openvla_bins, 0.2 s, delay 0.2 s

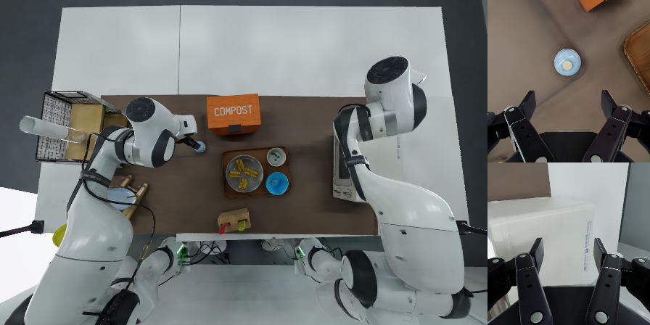R 555 -172 598, 67 12 73, 74 -1 -68, 56. L -253 -97 709, 0 9 100, 84 54 -5, 80. Camera 874, 0 -9 -100

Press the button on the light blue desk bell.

done
